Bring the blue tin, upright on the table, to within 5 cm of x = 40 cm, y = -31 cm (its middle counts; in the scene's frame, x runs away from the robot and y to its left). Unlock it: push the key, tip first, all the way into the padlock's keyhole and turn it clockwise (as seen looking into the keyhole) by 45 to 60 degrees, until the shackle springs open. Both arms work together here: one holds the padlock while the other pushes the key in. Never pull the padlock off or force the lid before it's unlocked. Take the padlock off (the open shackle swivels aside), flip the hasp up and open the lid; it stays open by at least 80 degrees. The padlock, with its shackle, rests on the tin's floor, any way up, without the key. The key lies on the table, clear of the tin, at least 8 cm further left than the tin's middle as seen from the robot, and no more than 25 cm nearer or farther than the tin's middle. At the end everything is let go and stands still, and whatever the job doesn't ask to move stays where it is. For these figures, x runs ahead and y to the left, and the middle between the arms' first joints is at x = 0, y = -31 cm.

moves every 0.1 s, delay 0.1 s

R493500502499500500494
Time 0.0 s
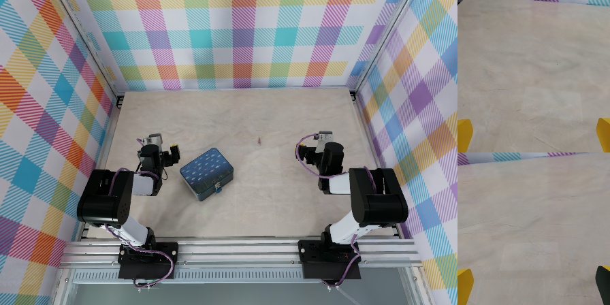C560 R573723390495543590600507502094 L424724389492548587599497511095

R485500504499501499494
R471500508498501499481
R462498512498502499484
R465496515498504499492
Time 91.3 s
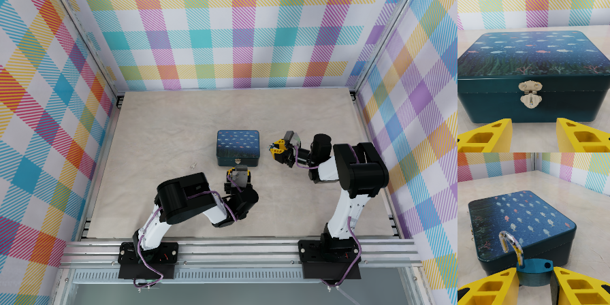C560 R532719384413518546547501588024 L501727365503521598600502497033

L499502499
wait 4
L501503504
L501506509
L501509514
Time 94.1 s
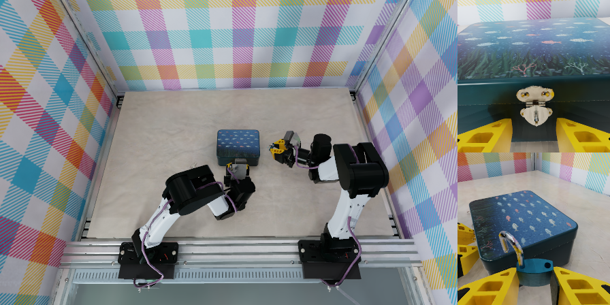C560 R532719384413518546547501588024 L501733375502522597600504497033

hold
hold
hold
L499499500500500500488
L499499500500500500488
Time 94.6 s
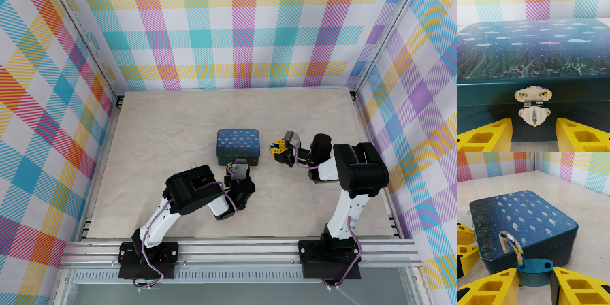C560 R532719384413518546547501588024 L501733375503522597600504496028

L499500500500500500494
hold
hold
hold
L500500500500500500488
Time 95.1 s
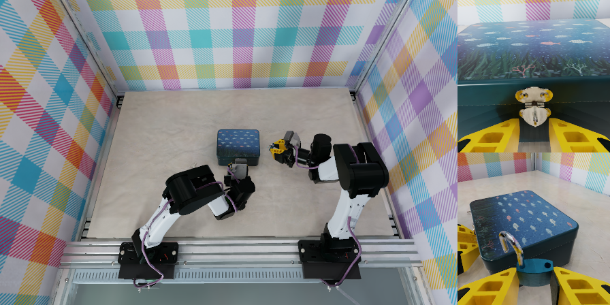C560 R532719384413518546547501588024 L501733375503522597600503496022

L499500500500500500488
L499500500500500500494
L499500499500500500495
L499500499500499500495
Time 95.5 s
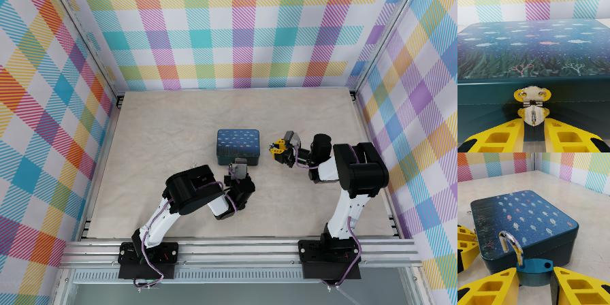C560 R532719384413518546547501588024 L501733375503522597600503496015

L499500499500499500495
L499500499500500500505
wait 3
L499500499496500500500
L499500498492500500500
L499500496485500501500
L500501495478500501500
L500501495473499501500
L500501494471499502500
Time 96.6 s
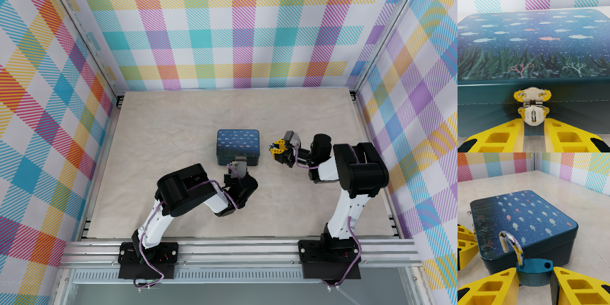C560 R532719384413518546547501588024 L502733375503536593600503496015

L497501492470499502500
L495501490469499502500
L494500488469499502500
L493499487469499502500
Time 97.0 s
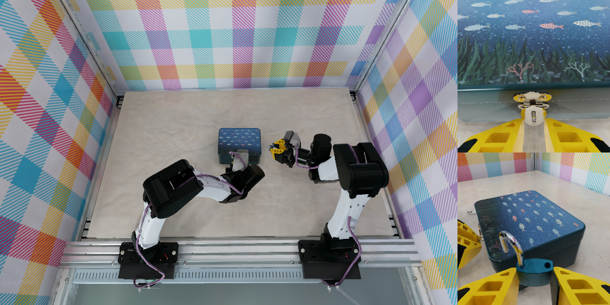C560 R532719384413518546547501588024 L503732375502556583600503495015

L492499485469499502500
L491498483468500502500
L491492484472500502500
L491485484476499502500
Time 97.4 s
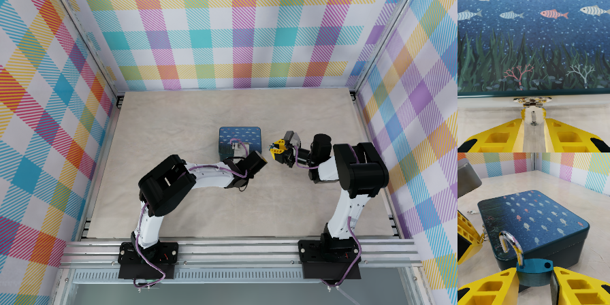C560 R532719384413518546547501588024 L503731375502577563600502495015

L491475487484499502500
L492465492490499501500
L492459497493499501500
L492453502496499501500
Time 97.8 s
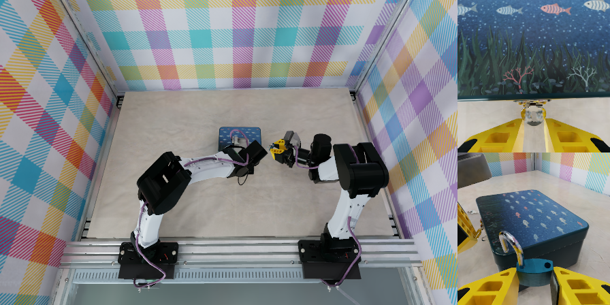C560 R532719384413518546547501588024 L503728374502584554600502495015

R496500501 L492450508
R492501501 L491451510
R487501503 L491454512
R481500504 L492457513
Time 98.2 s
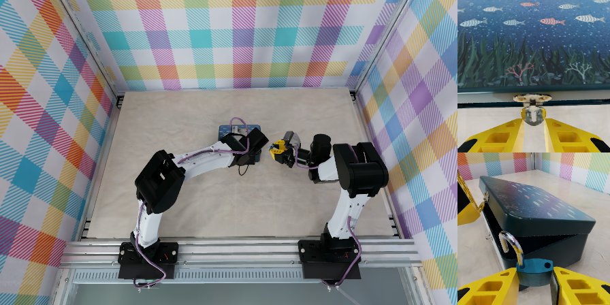C560 R531720384413519545546502589024 L503716379502585553600500497015

R474498506 L492468507
R471496508503501500490 L493480501497501503500
R479493510504502500490 L493492495496501504500
R482490513505503501490 L494495493496501503500
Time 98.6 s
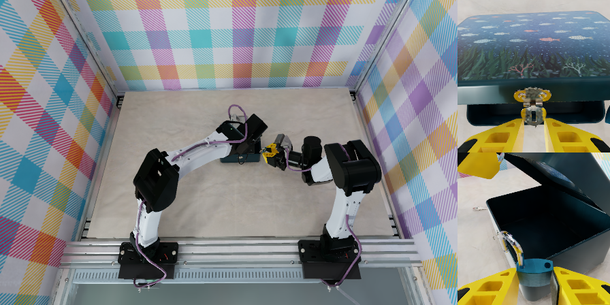C560 R523724382412522542544505589024 L502709382501585553600500497015

R482488514506503501490 L496494495497501502500
R479488513507502502490 L498494495498501502500
R479487511507501502490 L500494495
R483489510507500502490 L502494497
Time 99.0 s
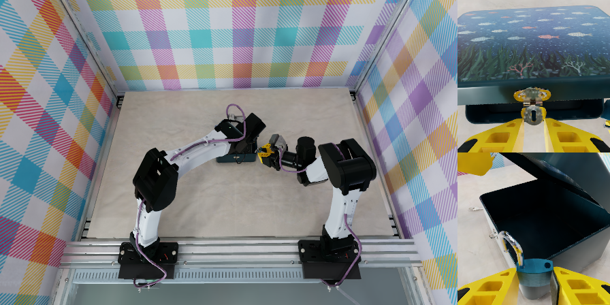C560 R520725383413523544547505588024 L500709382499586552600503498015

R486489510507500502490 L505494497
R489491510507500502490 L503497497
R491492510507501502490 L500501496499501501514
R492492510507501502490 L498502497
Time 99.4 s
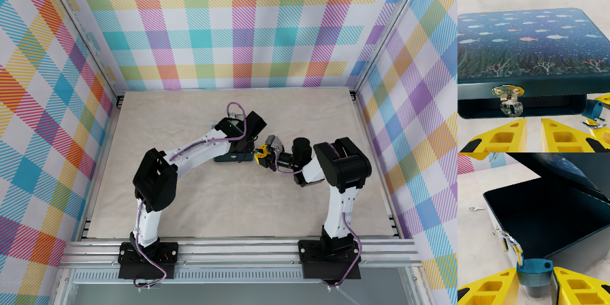C560 R518726383413523543546505589024 L501707382501585552600501497014

R493492510507501503490 L497502498499500501493
R494489510507501503490 L497501498499500501486
R494487510507501503490 L497501498499500501493
R494484510508501502490 L498501498
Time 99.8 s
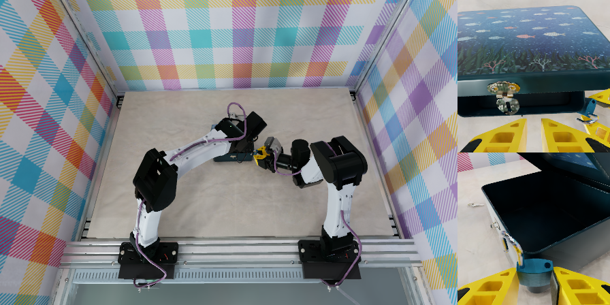C560 R517729383413524544546506589024 L501707382501586552600501497010

R495484510507501502490 L498501499
R494485510507501502490
R494485509507500502490
R495486508506500502490
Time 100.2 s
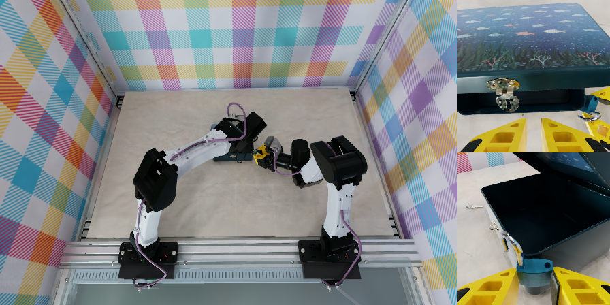C560 R516727384413522545546503589024 L501707382500586551600502497010

R497491505504500501490
R499495502
R500498501
hold
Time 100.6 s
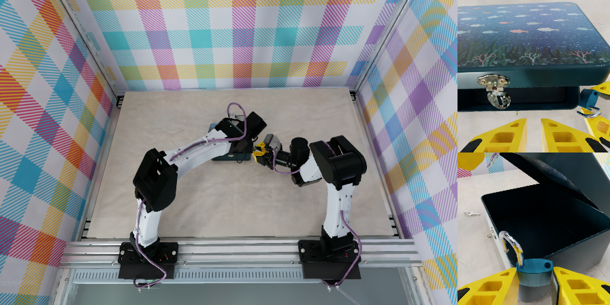C560 R516725385413519545546501589024 L501707382500586551600502497010

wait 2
R501494500 L500498494501499500507
R501489499 L501496489502499500507
R502482499 L503492479504499500516
R503476499 L505485474506498499513
R497482501 L503482480507497498509
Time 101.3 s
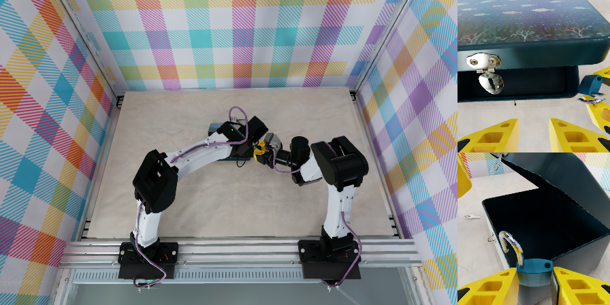C560 R516722386413518546546500589024 L502709377500586550600503494026

R491492503 L500483489507495498500
R484502506496499499490 L495489499506494499500
R479505507495499499490 L493493503505494500500
R484511507495500499490 L494495502504495500500
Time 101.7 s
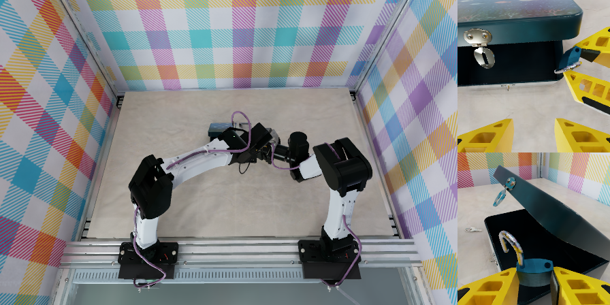C560 R511715388412515545544496589024 L504706372502585553600502494031

R491519505493501498490 L495494502504496500500
R498528502493502497490 L495494502504496500500
R501529501494502498490 L496493502504496499500
R502524499495501498490 L497493502503497499500
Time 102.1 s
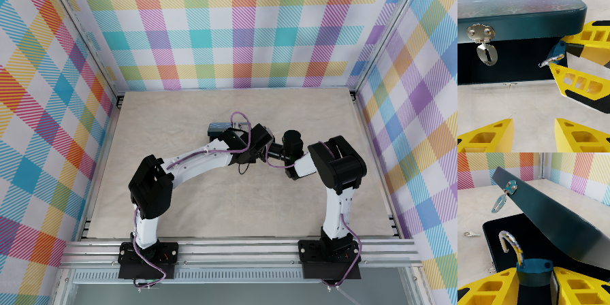C560 R508718389412516544545498589024 L503706372500584554600503495031

R503516497497501499490 L499494502502498499500
R507508493 L500496502
R512507488
R516509482
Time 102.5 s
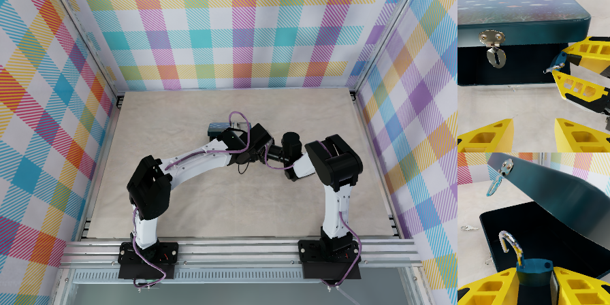C560 R508721389412518544545499589024 L502704373499583556600502497031

R518508481
R516502485
R515502486
R514501486
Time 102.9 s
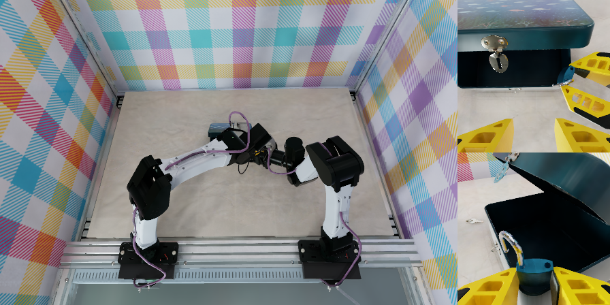C560 R511723385413518545546500589024 L502704373499583556600502498031

R513501485
R513501485
R511501487
R511501487
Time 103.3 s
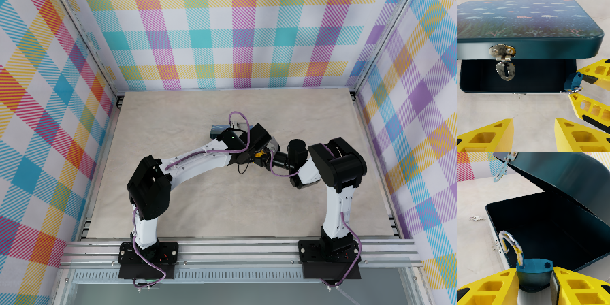C560 R513723382413518545546500589024 L502704373499583556600502498031

R511501487
R511501487
R509501489
R508501491
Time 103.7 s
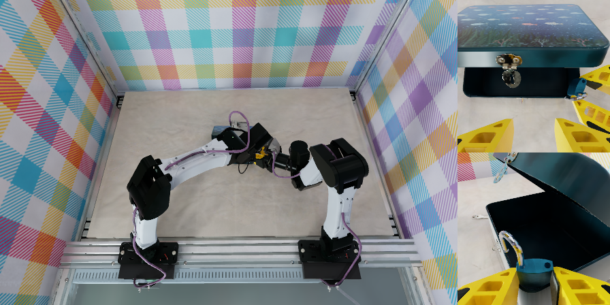C560 R515723381413518545546501589024 L502704373500583556600502498031

R507501492
R507501492
R505501493
R502501495
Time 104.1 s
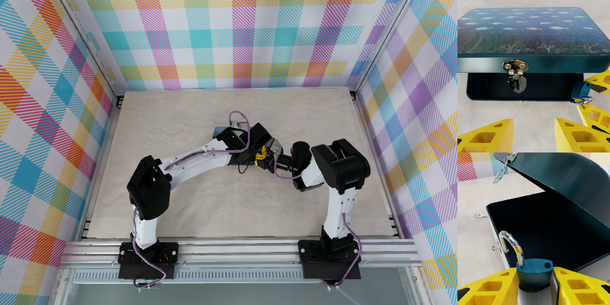C560 R516723380413518545546501589024 L502704373500583556600502498031

R501501497
hold
hold
hold
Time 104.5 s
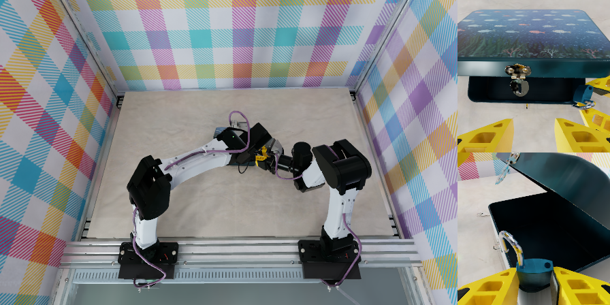C560 R516723379412518544545500589024 L502704373500583556600502498031

hold
R500503500 L497504501
R500504500 L493506503500502500500
R500506500 L489512508
R500507500 L488518512500504500500
R500507500 L491521518500503499500
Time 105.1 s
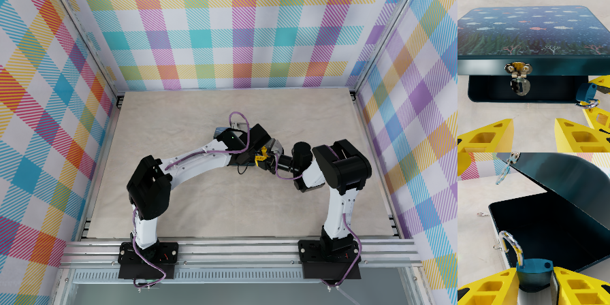C560 R516723379412518544545500589024 L501706373499583555600504496031

R500508500 L496521522501502497500
R500507500 L501516523502502497500
R500507500 L503518521502502498500
R500507500 L502512522
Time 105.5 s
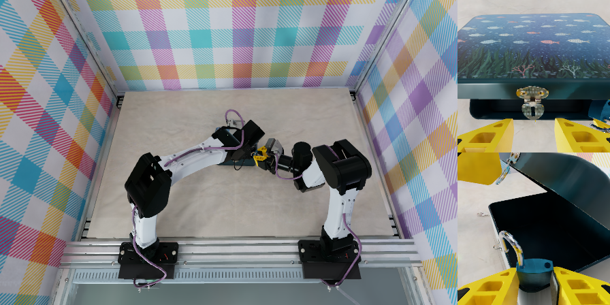C560 R516723379412518544545500589024 L499708379501582557600502495031

R500507500 L502504524501502500500
R500507500 L503492531503502500500
R500506500 L504483536505502499500
R500506500 L502483541505501500500
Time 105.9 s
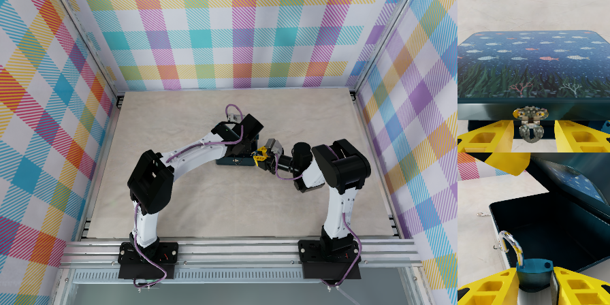C560 R516723379412518544545499589024 L500705385503581559600501495031

R500506500 L500489543504501502500
R501506500 L498500532502501503500
R501506500497500499490 L498505533502501504500
R501506500497500499490 L498507535502501504500
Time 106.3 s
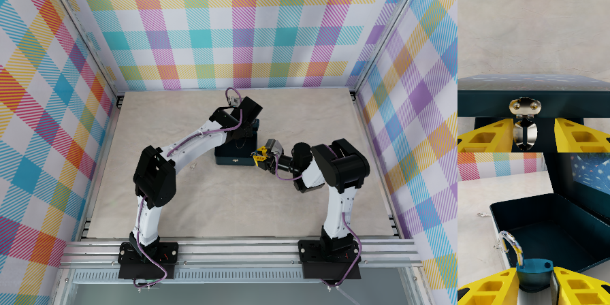C560 R516723379412517544545499589024 L501697397504577564600499495031

R501506500497500499490 L499507533502501503500
R501506500497500499490 L497510532502501503500
R501506500 L498511529502501502500
R501506500 L500511530
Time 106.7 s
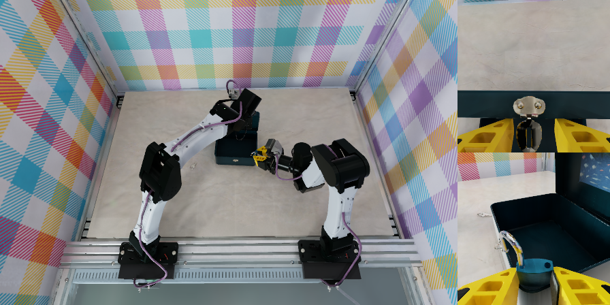C560 R516723379412517544544499590024 L501696405503575566600501494031

R500505500 L500512524
R500504500 L500513522501501501500
R501504500 L500513519
R500504500 L500514519
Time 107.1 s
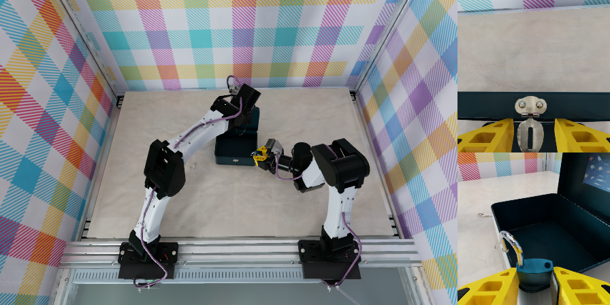C560 R516723379412517544544499590024 L502696411503573568600501494031

R500504500 L500514519
R500504500 L499514517
R500504500 L499515517
R501504500 L499515516
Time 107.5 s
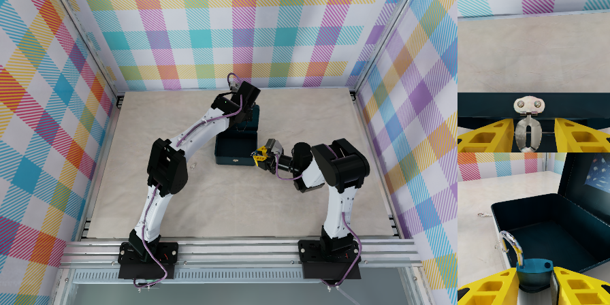C560 R516723379412517544544499590024 L502696414503573569600501494031

R500504500 L499516514
R500504500 L498516511
R500504500 L498517508
R501504500 L498516508
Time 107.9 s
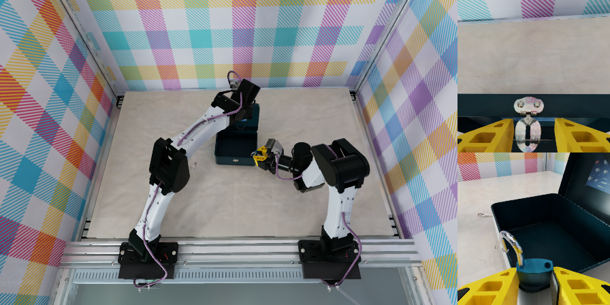C560 R516723379412517544544499590024 L502696416503572569600501494031

R501504500 L498516507
R500504500 L498516508
R500504500 L498515506
R500504500 L500509504
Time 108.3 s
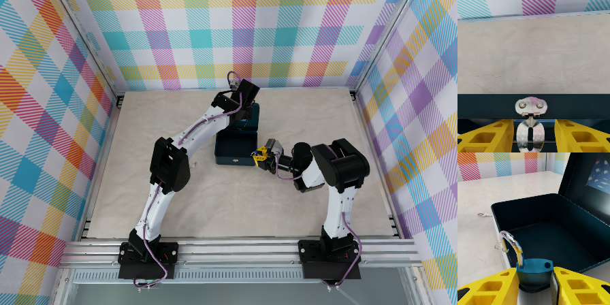C560 R516723379412517544544499590024 L501700417502574567600502494031

R501504500 L502502502
R500504500 L503498501
R500504500 L503497501
R501504500 L503497501
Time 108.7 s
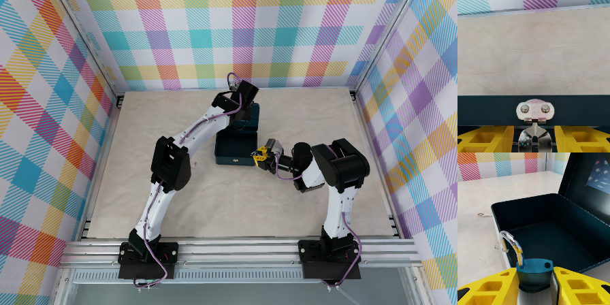C560 R516723379412517544544499590024 L501701417502575567600503494031

R500504500 L502497501
R500504500 L502497501
R500504500 L502498501
R500504500 L501498500
R501504500
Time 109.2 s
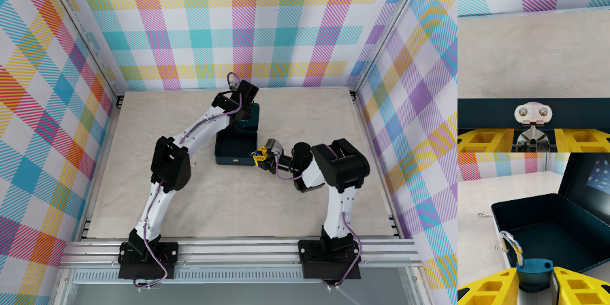C560 R516723379412517544544499590024 L501701418503574567600502494031

R501504500
R500499500 L500495494
R500493501 L500491489
R497485504497500497490 L496482477
R494476507497499495490 L492473465
R489476511497496491490 L486463457501501499500
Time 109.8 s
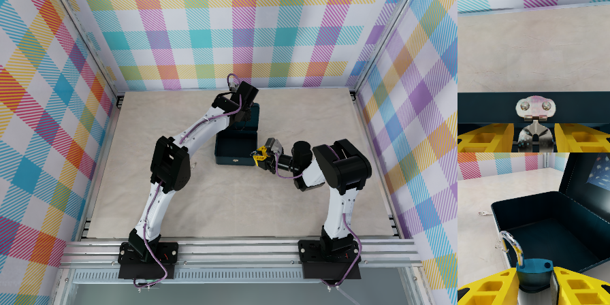C560 R516723379412522542544503590024 L500703414502576565600504493031

R485475515499494489490 L480455457502502498500
R483475517501493488490 L475459461502502498500
R480476514502492488490 L471468465501503498500
R480477511502491488490 L470478465499505499500
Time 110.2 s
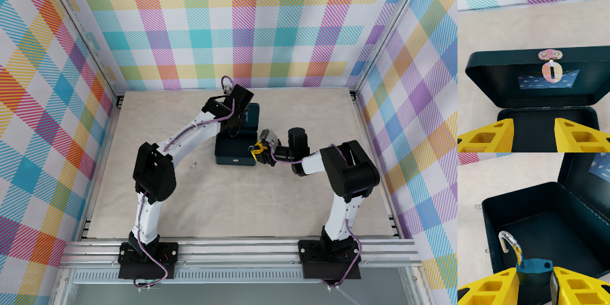C560 R514722384413535536540506591024 L495692404504575566600503490031

R479475511503490488490 L468482465498507500500
R483475509505492491490 L476483474499506500500
R483480508504492490490 L472485476500505499500
R482488507503492489490 L468490474499505499500
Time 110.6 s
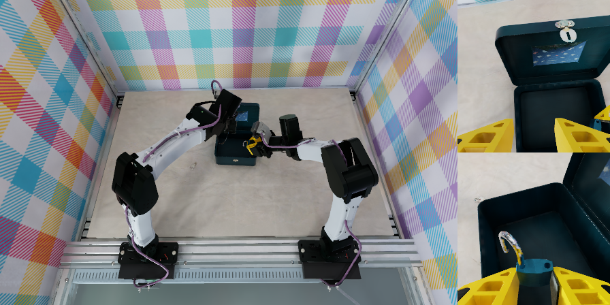C560 R510720388417548527533506594024 L488687394509576565599502484031

R478489510502491487490 L461496468498506500500
R481489507504493491490 L472492477500505499500
R482492505503494490490 L473494479501505499500
R481496504503494489490 L471499479500506499500
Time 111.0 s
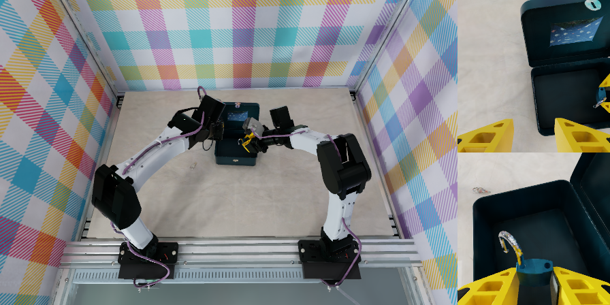C560 R506721389422559519528506596024 L478687386511577563598502480031

R476495509504493488490 L463507473499506500500
R479491508505494491490 L470502479500505499500
R480492507505494491490 L473500479501505498500
R481494507504494490490 L473502479501506498500
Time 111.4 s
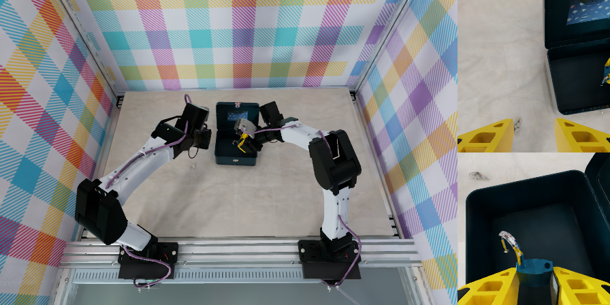C560 R502724391429570513523505597024 L467690380512578561597503477031

R477496510504493489490 L466507474499506499500
R480493507504494492490 L473504478500505499500
R481501505504495494490 L477503479500506499500
R482507504504496495490 L479505480500507499500
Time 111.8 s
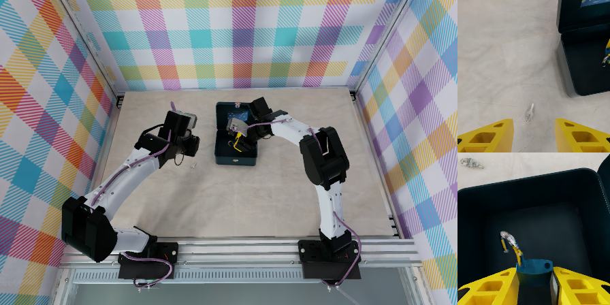C560 R498727392437578508519505598024 L458692374515579560596502474031

R481508507505497497490 L479507480499506499500
R481506507506497499490 L486503485500505499500
R483500509508497502490 L495500489500504499500
R483495511509498504490 L499501491500503499500
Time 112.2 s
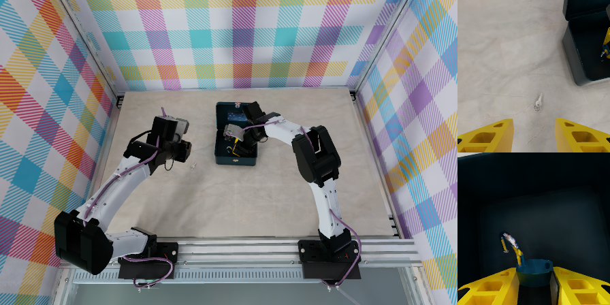C560 R497735391443582504518508598024 L452693371517579559595502470031

R482493512510498505490 L498502492
R482492513510498505490 L497501492
R483494511510498505490 L497500493
R483496510509498505490 L498499493
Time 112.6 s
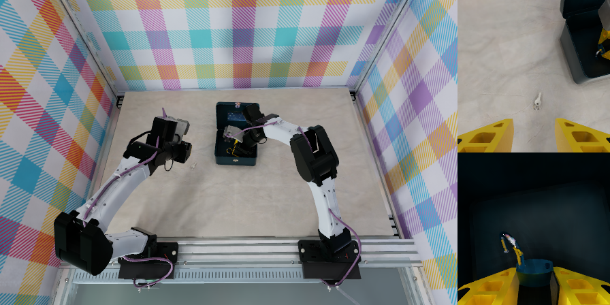C560 R496737391443582504518507598024 L452694370517579558595502469031

R483494510509498505490 L498499494
R484495508509498505490 L499501496
R485496507508498505490 L499502498
R486497506508498504490 L499502499
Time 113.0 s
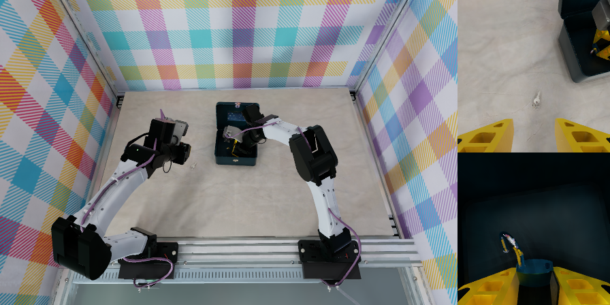C560 R496738392442581506518506598024 L452693369518579559595501469031

R486496505507498504490
R487496504506498503490
R487497504506498503490
R487496504506498503490
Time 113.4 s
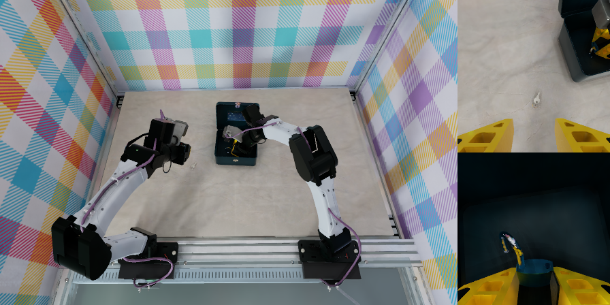C560 R495738393441581506518505598024 L452693369518579559595501469031

R487496504506498503490
R489497503505498503490
R492497503504499502490
R496497504503500502490
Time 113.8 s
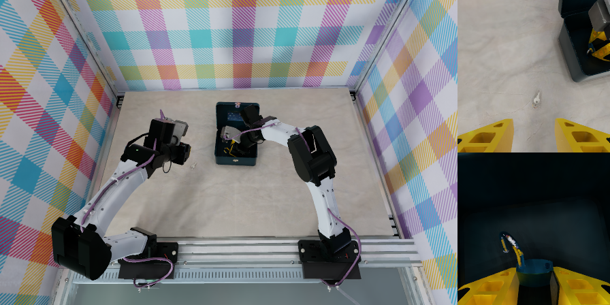C560 R493738393440580508516502599024 L452693369518579559595501469031

R498497503
R499497503
R500497502
R500497501
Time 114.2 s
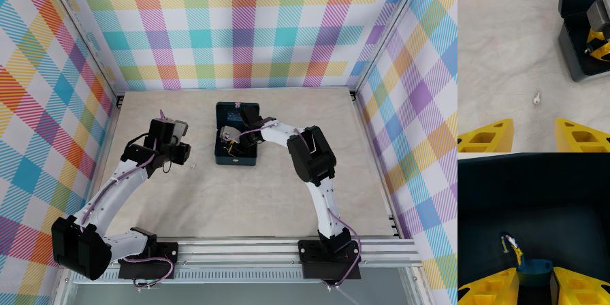C560 R492738393439579509516501599024 L452693369518579559595501469031

R500497501
R500497501
R500497501
R500497501
R500497501
R500497501
R500497501
R500497501
R500497501
R500497501
R500497501
R500498501
R500497501
R500498501
R500498501
R500498501
R500498501
R500498501500500500514
R500498501
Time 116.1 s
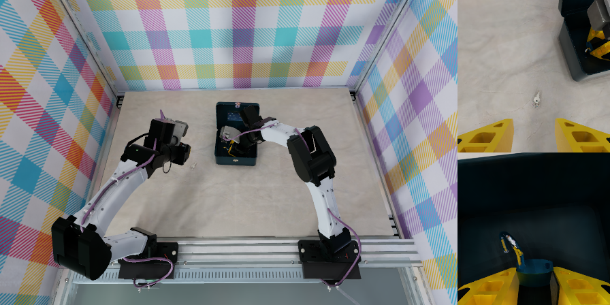C560 R492738393439579509516501599026 L452694368518579559595501469031

R500498501
R500498501500500500491
R500498501500500500491
R500498501500500500495
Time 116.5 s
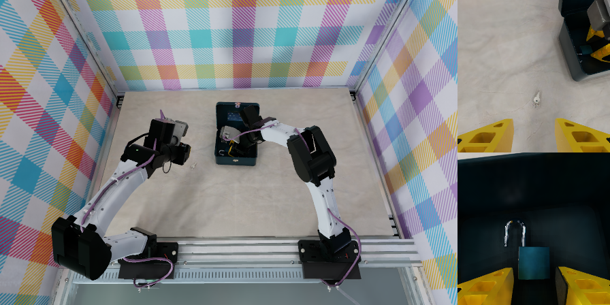C560 R492738393439579509516501599028 L452694368518579559595501469031

R500498500
R500498500
hold
R500498500500500500508
